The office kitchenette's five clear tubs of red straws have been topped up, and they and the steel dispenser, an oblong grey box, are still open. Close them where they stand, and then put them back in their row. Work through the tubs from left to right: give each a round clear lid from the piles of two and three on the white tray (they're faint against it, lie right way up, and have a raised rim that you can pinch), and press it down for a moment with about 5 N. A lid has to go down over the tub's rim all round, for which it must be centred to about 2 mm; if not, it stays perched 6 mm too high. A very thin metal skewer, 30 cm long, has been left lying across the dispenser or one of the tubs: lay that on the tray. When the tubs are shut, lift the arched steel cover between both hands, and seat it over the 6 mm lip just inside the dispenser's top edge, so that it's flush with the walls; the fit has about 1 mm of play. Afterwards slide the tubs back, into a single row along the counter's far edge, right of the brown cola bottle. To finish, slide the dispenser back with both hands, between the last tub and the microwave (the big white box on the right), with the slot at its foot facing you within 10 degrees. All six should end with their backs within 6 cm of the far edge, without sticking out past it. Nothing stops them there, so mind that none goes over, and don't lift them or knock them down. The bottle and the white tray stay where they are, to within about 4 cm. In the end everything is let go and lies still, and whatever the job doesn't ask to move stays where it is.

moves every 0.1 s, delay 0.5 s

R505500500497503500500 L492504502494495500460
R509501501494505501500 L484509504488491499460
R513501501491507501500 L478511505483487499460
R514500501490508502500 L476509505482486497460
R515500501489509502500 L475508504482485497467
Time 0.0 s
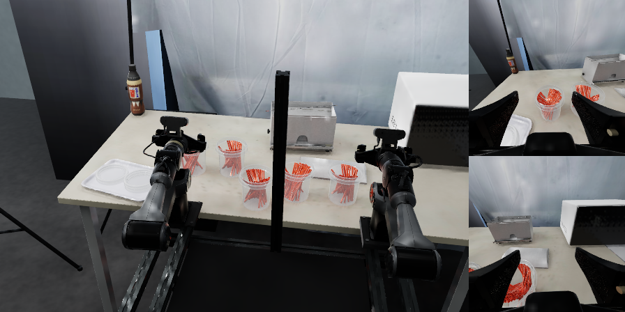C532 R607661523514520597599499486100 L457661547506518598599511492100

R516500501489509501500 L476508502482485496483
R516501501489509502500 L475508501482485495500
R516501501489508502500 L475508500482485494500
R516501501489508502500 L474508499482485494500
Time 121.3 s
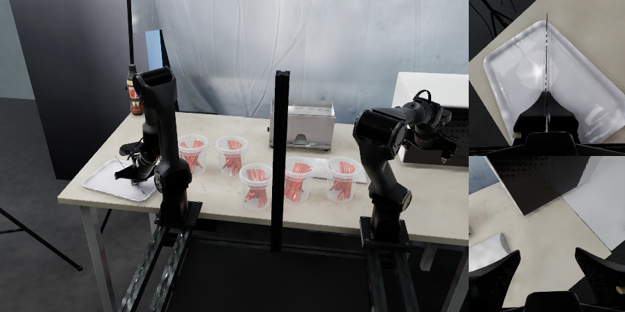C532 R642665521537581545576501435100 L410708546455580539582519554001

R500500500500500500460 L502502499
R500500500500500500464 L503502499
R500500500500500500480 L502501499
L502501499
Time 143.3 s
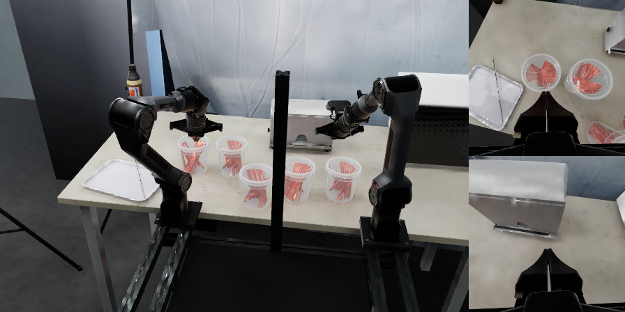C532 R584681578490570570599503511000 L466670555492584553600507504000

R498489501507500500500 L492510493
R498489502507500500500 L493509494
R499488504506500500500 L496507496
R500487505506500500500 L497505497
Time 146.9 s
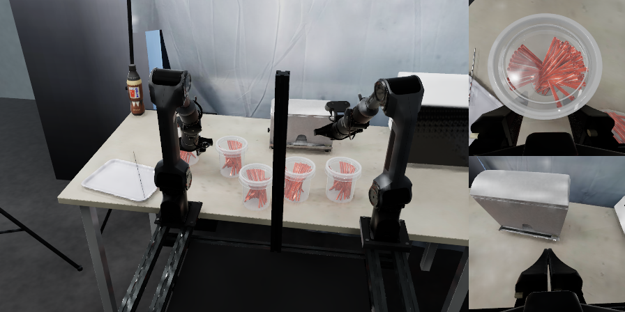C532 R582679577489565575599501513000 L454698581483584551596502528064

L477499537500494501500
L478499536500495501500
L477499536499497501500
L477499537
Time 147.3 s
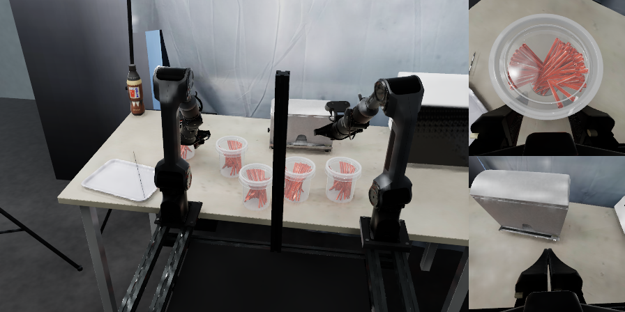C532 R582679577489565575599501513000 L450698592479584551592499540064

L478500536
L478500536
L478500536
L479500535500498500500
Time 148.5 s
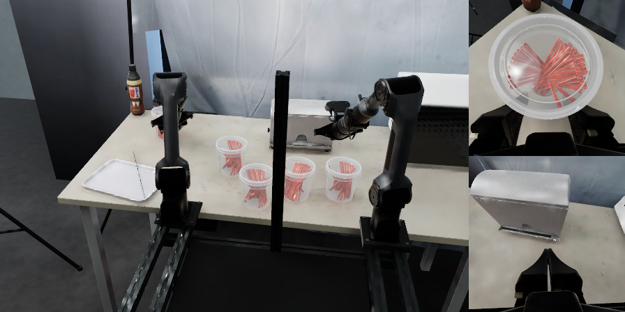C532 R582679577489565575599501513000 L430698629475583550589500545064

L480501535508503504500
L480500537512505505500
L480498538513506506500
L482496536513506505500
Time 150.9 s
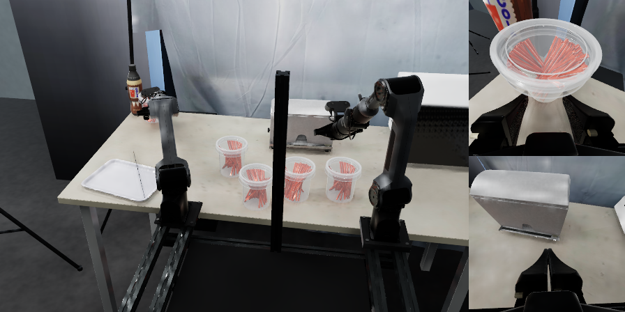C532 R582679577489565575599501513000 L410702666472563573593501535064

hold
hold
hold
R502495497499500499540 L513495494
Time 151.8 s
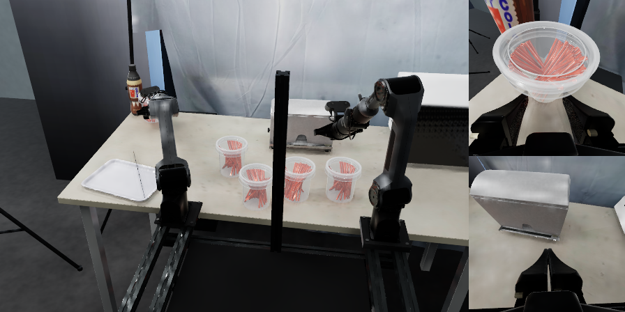C532 R582679577489565575599501514011 L410701666472563572593500537064

R508488487496499497500 L542480487500502499500
R509489486496499497500 L541482484499502498500
R509490486496499497500 L539483484
R508491485496499498500 L539483482499501498500
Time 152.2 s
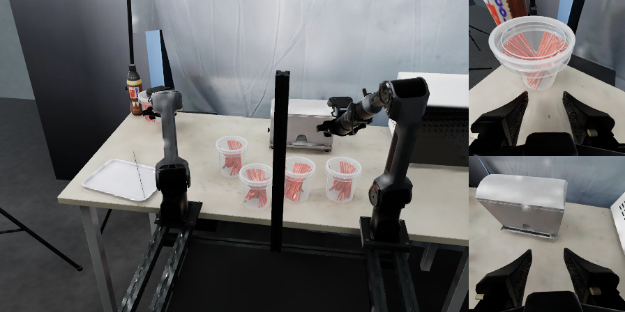C532 R584674574489567573599501514064 L420698661471565571593500538064

R508492484496499497500 L540483480499501499500
R508493484496499497500 L538484480499502499500
R508493484495499498500 L538484479499502499500
R509494483495499498500 L537485477498502499500
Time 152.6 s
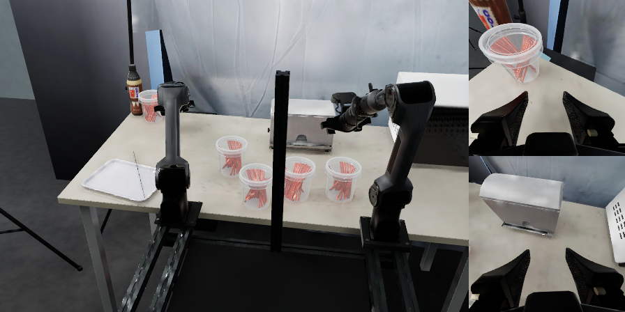C532 R587669570490570570599499515064 L433692657474565571593498536064

R508495483496499498500 L536486476
R507496482496499498500 L535486475498502499500
R507496481495499498500 L536486473
R506498481495499498500 L533486474499502499500
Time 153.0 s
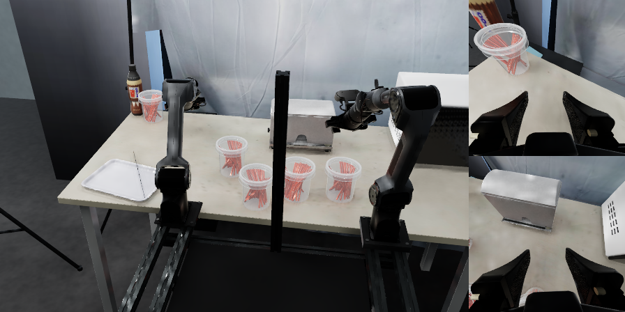C532 R589666565492573567599497516064 L445687651476566571594497534064

R506499480495499498500 L533487472499501499500
R506499480495498498500 L532487470498501499500
R506500480495498498500 L530488469498501499500
R505502479494498498500 L530488468498502499500
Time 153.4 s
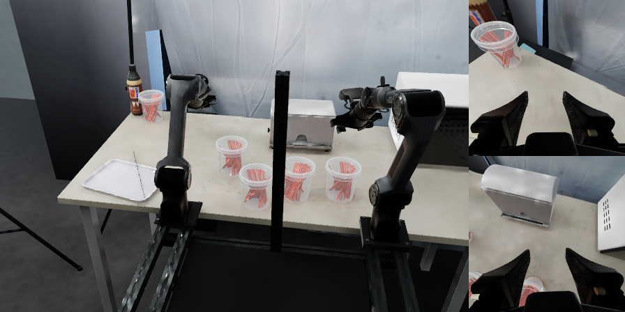C532 R592664559493576565598495517064 L457683644479568570595497532064

R504503478494498499500 L529489466498502499500
R504504478494498499500 L528491466498501499500
R503505477494498499500 L527491464497501499500
R502506476494498499500 L526492462497501498500
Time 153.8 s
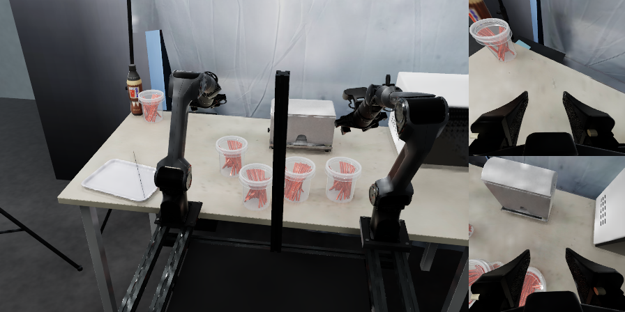C532 R595662553494579561598493519064 L467678636481569570595496530064

R502506478494498500500 L523492463497501498500
R502507477494498500500 L521493462497501499500
R501507477494497500500 L521494460497501499500
R500508477494497500500 L520495460497501499500
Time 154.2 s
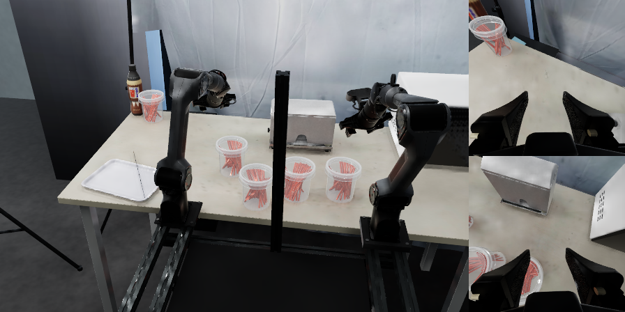C532 R597661547495582558597491521064 L477674626484570569596495527064

R499508477494497500500 L518496458496502499500
R498509477494497500500 L517496457496502499500
R498509478494497501500 L515497459496502499500
R497510477494496501500 L514498457496502500500
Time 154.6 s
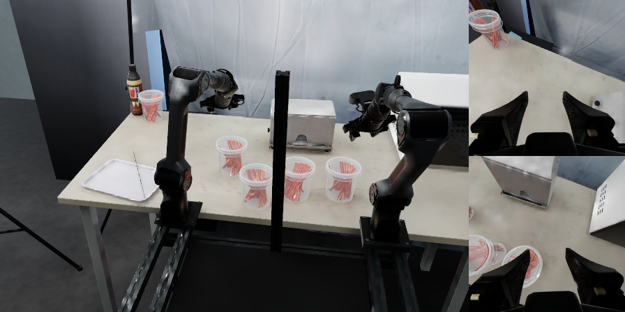C532 R598661540495584554597491523064 L485671615487572568597495525064

R496510477494496501500 L512499455496502500500
R496510478494496501500 L510500456495502500500
R495510478494496502500 L508501455495502500500
R495511478494496502500 L506502454495502500500
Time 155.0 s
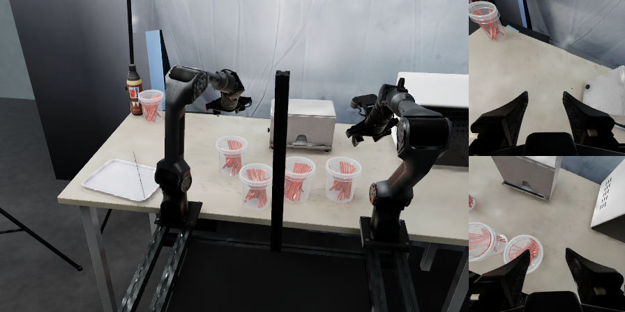C532 R598662534494587550596491526064 L491669603490575565597494522064

R494511478495496502500 L505503455495502500500
R494512478495495502500 L503504455494502500500
R493513479495495502500 L501505454494503501500
R492512480494495502500 L499505455494503501500
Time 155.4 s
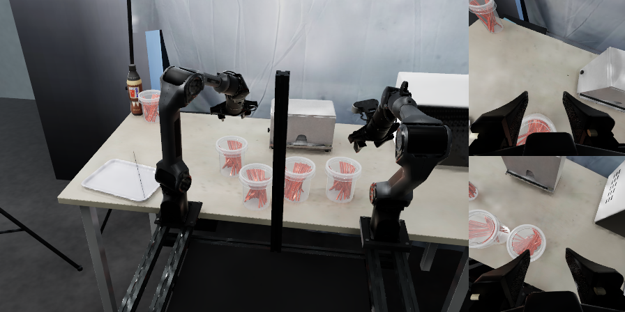C532 R598664527493589546595492530064 L496668590492578562598494519064

R492513480494495503500 L497507454494503502500
R492514481495496503500 L495508456493503502500
R492514483496496503500 L494509459494503502500
R493511487496497502500 L494507470495502501500
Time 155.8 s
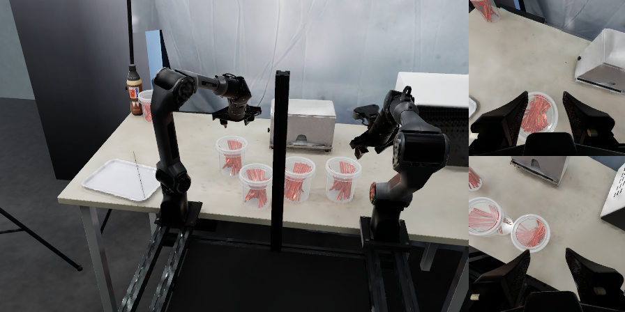C532 R597666521490590542594494535064 L498668576495581558599495516064

R494510490497497502500 L494507475496502501500
R494511492497498502500 L494508478496501502500
R494511492497498502500 L493509479497501502500
R494510493497498503500 L493508482497501502500
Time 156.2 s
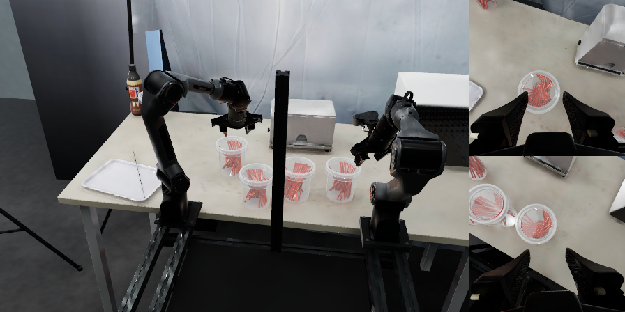C532 R596669516488591539592496539064 L498670562497585553599497511064

R495508495498498502500 L493507485
R495507495498498502500 L494506487498501502500
R495507495498499502500 L494506487
R495507495 L494505488498501501500
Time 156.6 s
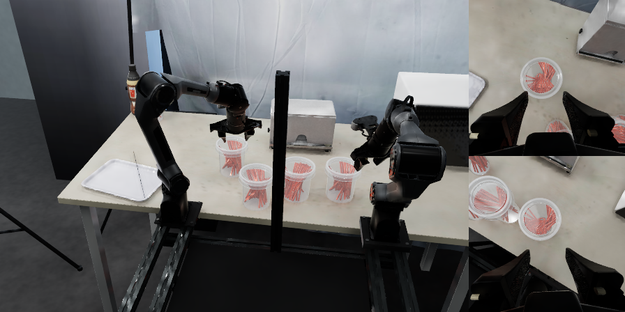C532 R595671513487592537591497540064 L498671555498587550600498509064

R495507495498499502500 L494505488
R496506496 L494505490
R496505497 L495504493
R496504498 L495504495
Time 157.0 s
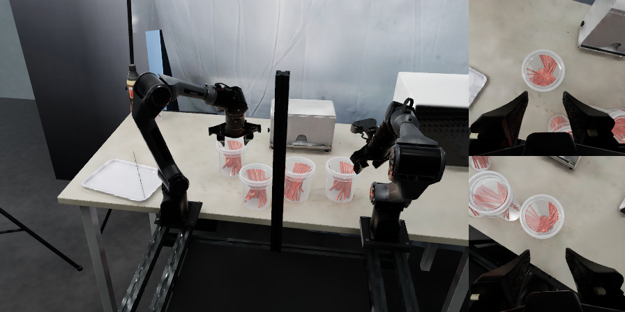C532 R594673512486592536591498541064 L497673552498587548600498507064

R496504498 L495503497
R496503498 L495503497
R496503498 L495503497
R497503499 L496502497
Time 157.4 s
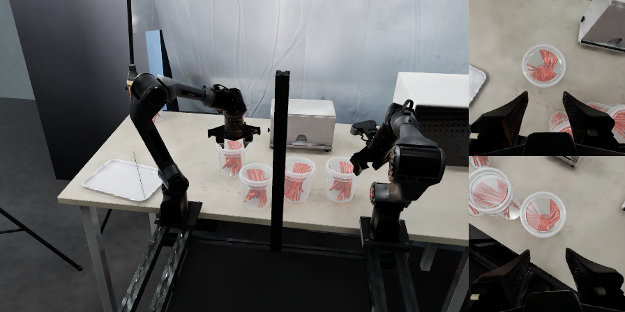C532 R594674512485592535591498542064 L497673550499588548600498506064

R498502499 L498501499
hold
hold
hold
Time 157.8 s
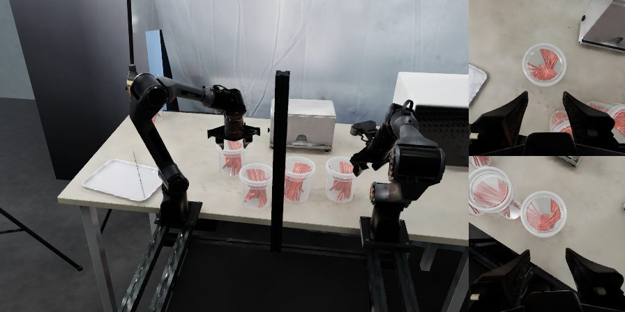C532 R594674511485592535591499542064 L496674549498588547600498507064

hold
L500515502499500501500
L500530503
L501540504
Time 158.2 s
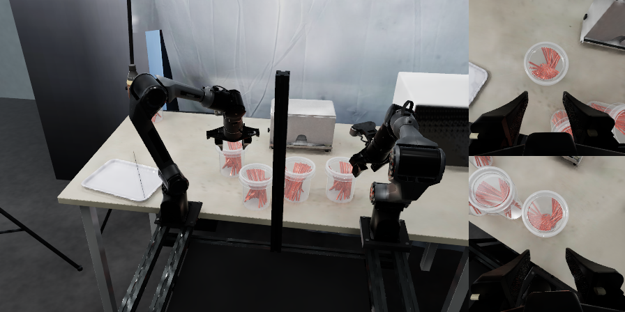C532 R593674511484592535591500542064 L496674549498588547600499507064

R497514505501499501500 L504544508
R494528511 L505544510
R493532513502500501500 L505538510
R494534514504501501500 L504529516
R495536515505502502500 L502522522501500499500
R497527511504501502500 L502514518
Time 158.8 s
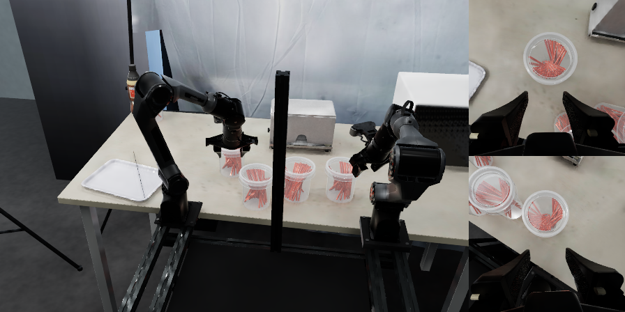C532 R593675511484592535591500542064 L494684549495589546600502508064

R497523512505500501500 L500509519501498499500
R496522514505500501500 L499505522500496499500
R495520518505500501500 L496503532502490499500
R494515521505500501500 L495502539503487499500
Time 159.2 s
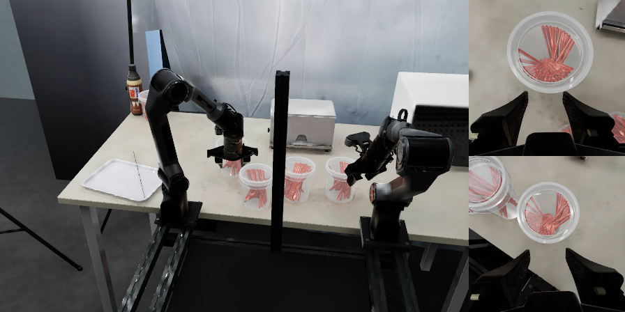C532 R591687514482591536590501543064 L495695553496588547600500508064

R494508523505498501500 L492502544504484500500
R494505523504497501500 L489502545505482500500
R495503519503497501500 L489502538504484501500
R493500525503494500500 L486501538504485501500
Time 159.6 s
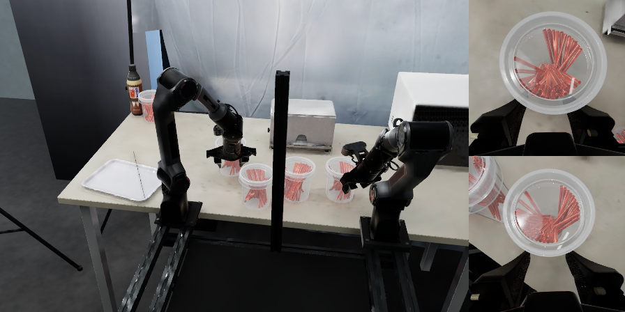C532 R589695518479589540590502543064 L493697560493588547599501513064

R491499531503492500500 L484501540503486502500
R491498532503491500500 L484501539503487502500
R488498536502488500500 L482501540503488502500
R485498539502486501500 L481501540503490502500
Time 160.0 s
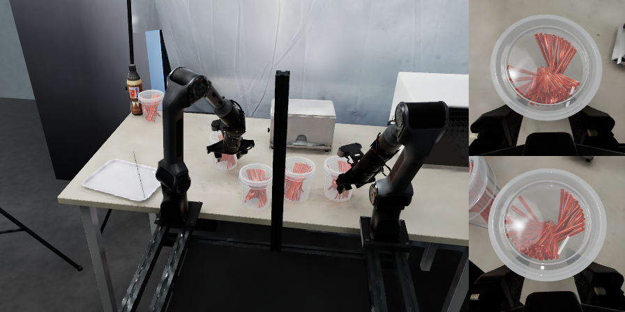C532 R587698524477588542589502546064 L490698573485586549595499531064

R484498537501485501500 L481501537502492502500
R480498534501484502500 L479502538503494505500
R477498533501483502500 L478502539504497508500
R477499530501483502500 L478502537505498510500
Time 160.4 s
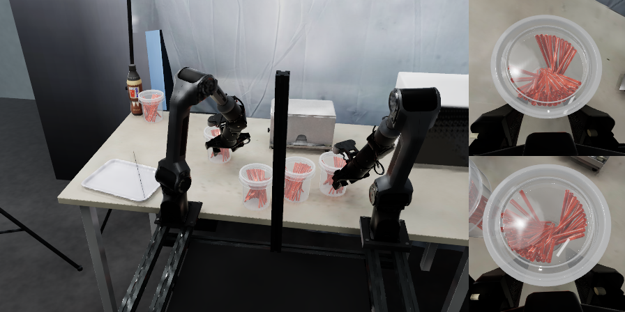C532 R585699533473587541585501553064 L486698585476584549590499544064

R476499528502482502500 L477502538504499512500
R475500527502481502500 L475502539504499514500
R476500524502482502500 L476502537503499514500
R473500523501482502500 L475501537503500511500
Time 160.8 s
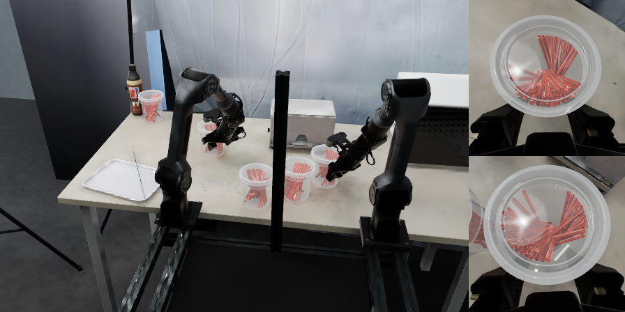C532 R580699546467586538576501565064 L480699596469581550586501552064

R471499523501482502500 L475500539503500507500
R471499521501482502500 L476500537503501505500
R468499520500483501500 L476499538504501500500
R466498519499484501500 L477500539505502496500
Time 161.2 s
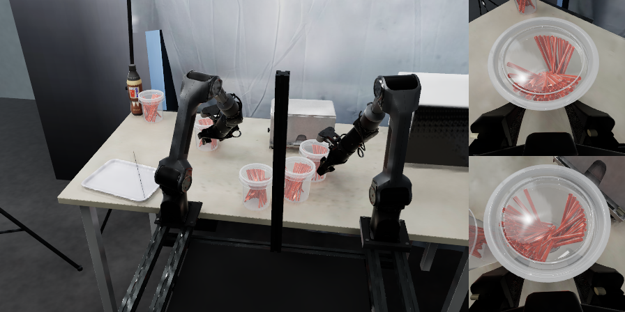C532 R572699556459585533563501578064 L473700608459574553585510553064

R467498517499485500500 L480500539506502493500
R465499515499488500500 L480500540505503493500
R462499513499491500500 L480500541505503494500
R464499512499493501500 L481500539504503495500
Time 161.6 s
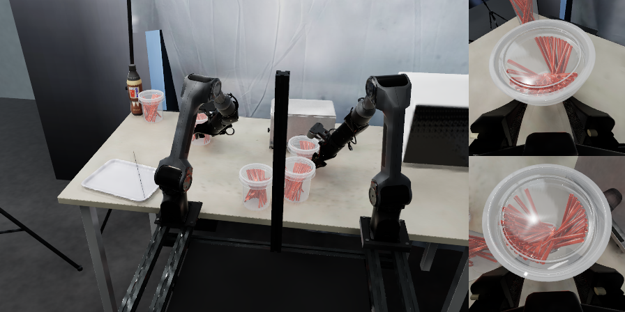C532 R564700564452584526547500588064 L465700619454570555583513554064

R462498511498493501500 L481500539503503497500
R459498510498492500500 L480501540502503498500
R461499510499493500500 L481501538501502499500
R461499509499493500500 L480501538502502500500
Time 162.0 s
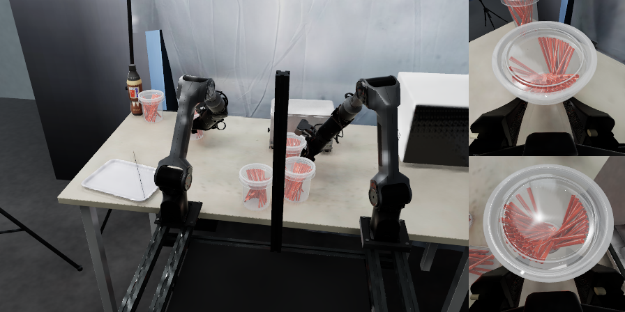C532 R553700571449584520534499594064 L458699631459569559584503554064

R462499507499493500500 L481501536503502501500
R466498506499494500500 L483501533504502501500
R471498504499495500500 L485501527504502501500
R477498503499496499500 L488501523504502501500
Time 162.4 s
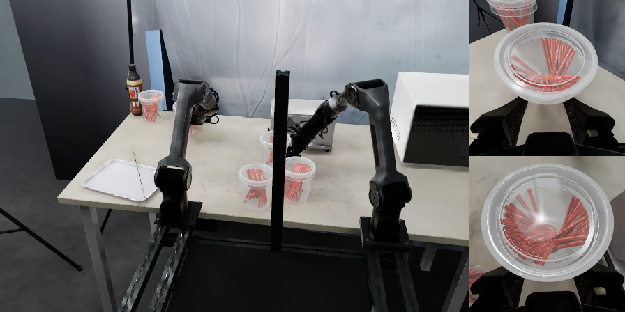C532 R539700575447584515527500596064 L451699643461568562585500553064

R481498503499497499500 L491500520503502501500
R485499502 L493500517503502501500
R490499501 L496499513502502501500
R492499500 L496500511
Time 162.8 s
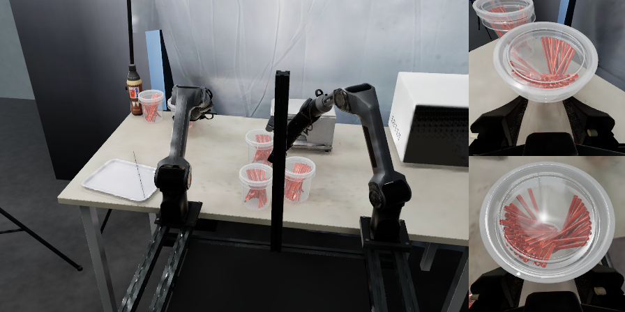C532 R528700578446583512521499598064 L444700653460566564585501553064

R492498500499498500500 L496499511502502500500
R491498500 L495499511
R491498500 L495500511503501500500
R491498500 L495500511
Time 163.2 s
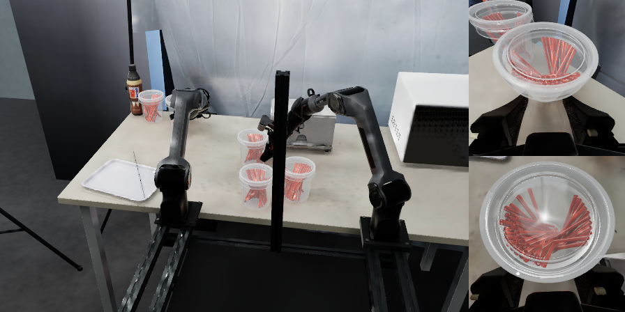C532 R522700579446584510518500598064 L442700657459564565585501553064

R493499500 L496500509
R496499500 L498499507
R499499500 L499498506
R500498499 L499499505
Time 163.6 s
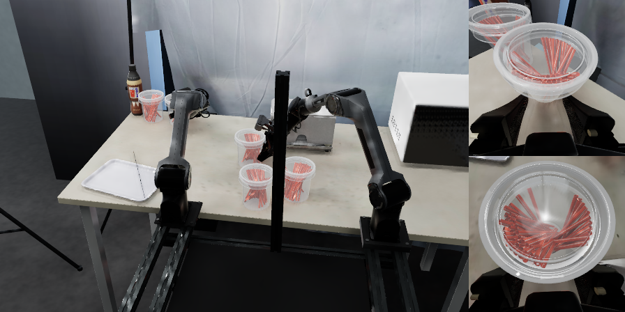C532 R520700579446583510517500598064 L441700659459563566585501552064

L499499505
R500498499 L500499505
L500499504
L500499502
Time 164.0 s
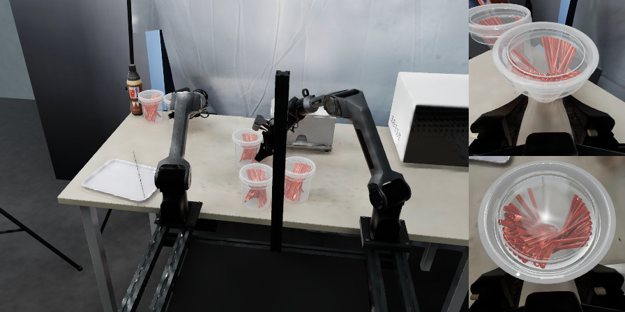C532 R518700580446583509517500599064 L440701660459562566585501552064

hold
hold
hold
hold
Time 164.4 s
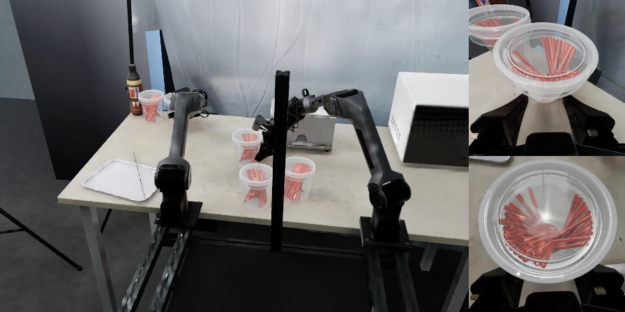C532 R518700579446584509517501599064 L440701661459562567586500552064

R508494497 L513497493
R516490494500502500500 L525494486499500499500
R523484490499503500500 L533490481
R526480490499504500500 L539483480500501499500
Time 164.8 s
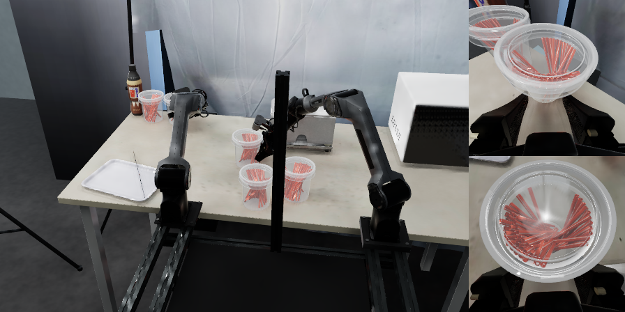C532 R518700579446584508517501599064 L440701661460562568586500551064

R525477489500505500500 L538480479
R523477486500506500500 L534480477500500500500
R522478484499506500500 L532481476
R522479484499506500500 L531481475499499500500
R522480484499507500500 L531481474
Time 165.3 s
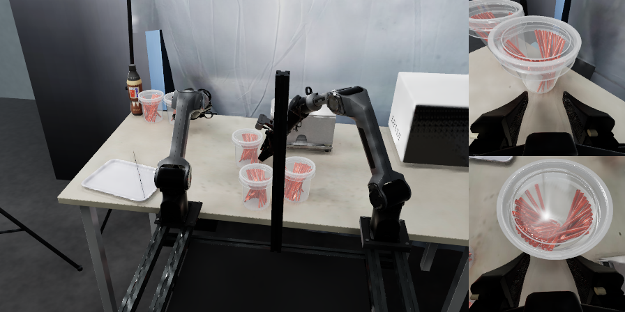C532 R523697576447584508519502598064 L449699657463563568587498549064

R522480483499507500500 L530482473499499499500
R521481481499507500500 L530483472
R520481480499507500500 L529483471499499499500
R520482479499507501500 L528484470
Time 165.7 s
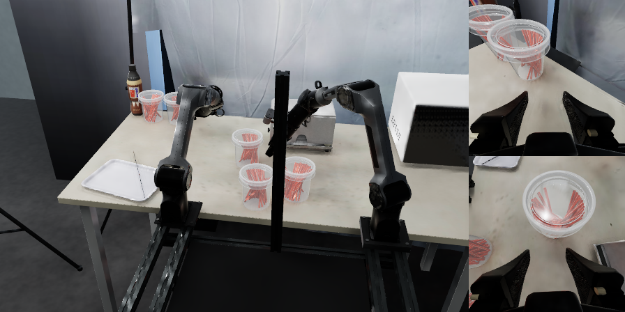C532 R529689571447584510523503597064 L461694651465564569588497548064

R520483479499507501500 L528484469499499499500
R520485478499508500500 L527484468498499499500
R519486477499508500500 L527485467498499498500
R519487476499508500500 L525485466498499499500
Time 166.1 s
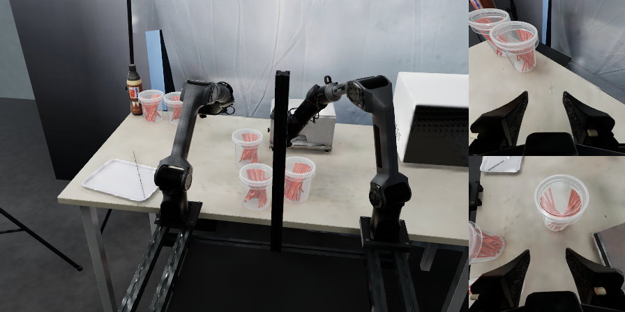C532 R535683564448584512529504596064 L472688644467564569589496546064

R519488476499508500500 L524486465497499499500
R519490476499508500500 L523487464497500499500
R520491475499508500500 L522488463497500499500
R520493475499508501500 L521489462497500500500
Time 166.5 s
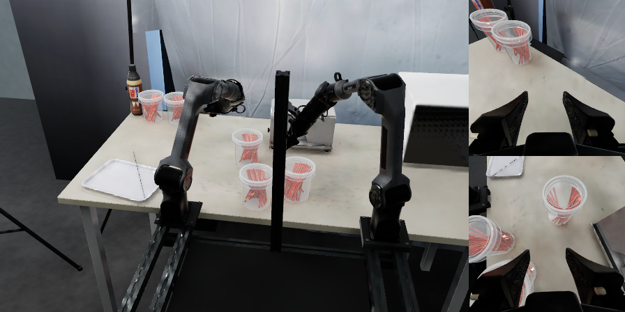C532 R540677556448584514536506593064 L483683635469566569589495545064

R519494475499509501500 L521489461496500500500
R519497474499509501500 L519490460496500499500
R518498474499509500500 L518491459496500499500
R519500475499509500500 L517492458495501500500
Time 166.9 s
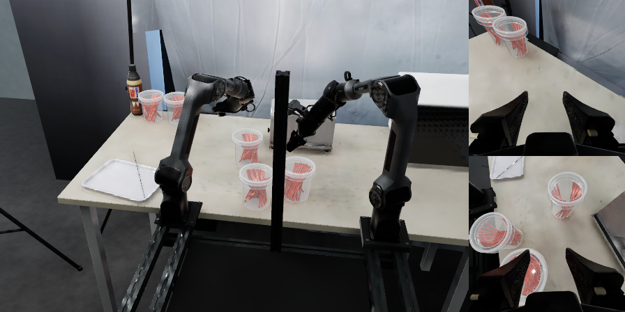C532 R545673547449585517542507590064 L492679625472568568590494543064

R519501476499509501500 L516493458495501500500
R518504475500509501500 L514494457495501500500
R518506475500509501500 L513495456495501501500
R518508476500509501500 L511496456494502501500
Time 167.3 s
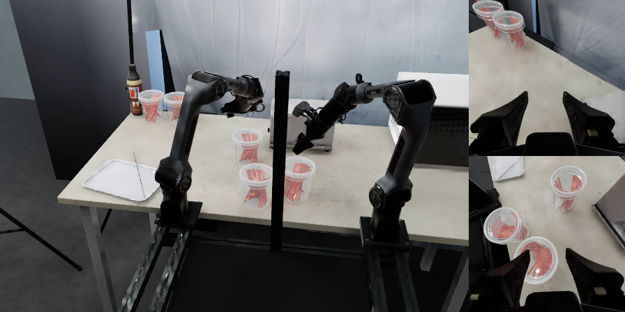C532 R550671538450584519549509587064 L500675614476571567591493541064

R517510478500509501500 L510496455494502501500
R517513480500509501500 L508498455494502501500
R516516481500509501500 L507499454494502501500
R512512489501507500500 L505501454493502501500
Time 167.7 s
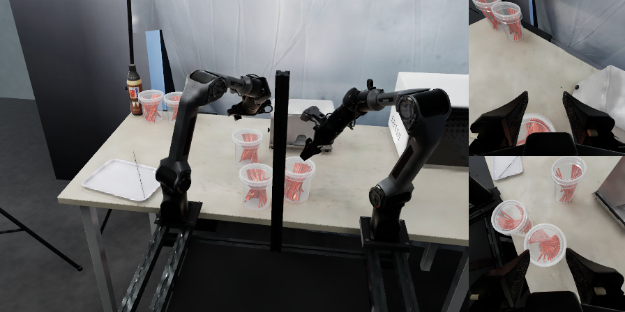C532 R555671528451584522556511582064 L507673602479574564592493538064

R507506497501504500500 L503502454493503502500
R504501503502503500500 L499502467495501502500
R503501503 L497503470496501502500
R503501503 L496504472496501502500
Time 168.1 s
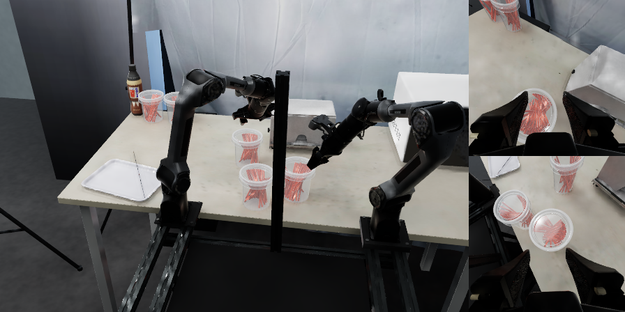C532 R559675520452584524562513578064 L513671588483578561594494534064

R503501503 L495504472496501503500
R502501502 L495503479497500502500
R502500502 L494504482497499502500
L493505484498499502500
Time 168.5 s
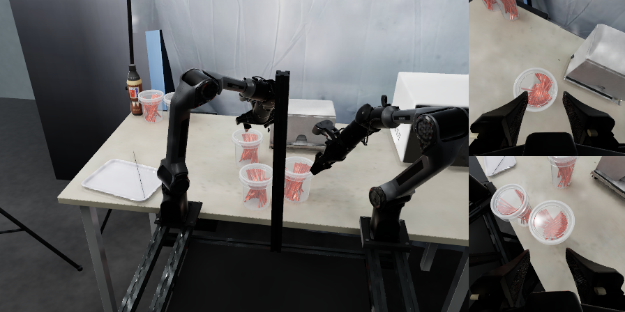C532 R561676518452584525564513576064 L516671577486581557595495531064

L492506484498499503500
L492506486498499503500
L492505487
L492504487
